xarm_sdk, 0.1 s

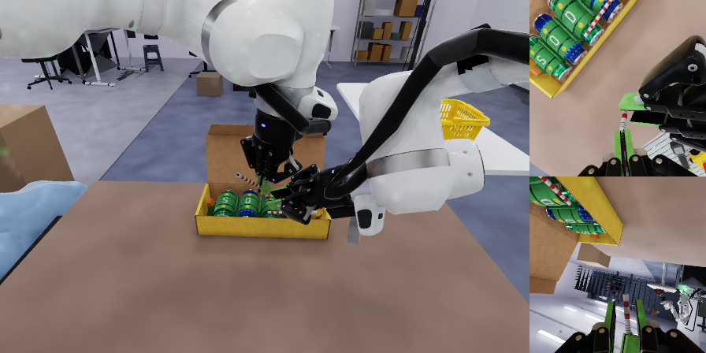R 378 -15 227, 37 78 -50, -93 27 -26, 27. L 369 11 265, 7 15 -99, -61 -77 -17, 6. Camera -113 2 595, 84 1 -54, 2 -100 1
right.set_servo_cartesian([377.7, -15.1, 227.0, -152.8, 55.9, -83.4])
right.set_gripper_position(264)
left.set_servo_cartesian([369.2, 11.5, 264.8, -170.4, 2.0, -38.2])
left.set_gripper_position(60)

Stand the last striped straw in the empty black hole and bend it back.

right.set_servo_cartesian([377.9, -49.9, 247.6, -151.5, 56.7, -80.5])
right.set_gripper_position(258)
left.set_gripper_position(1)
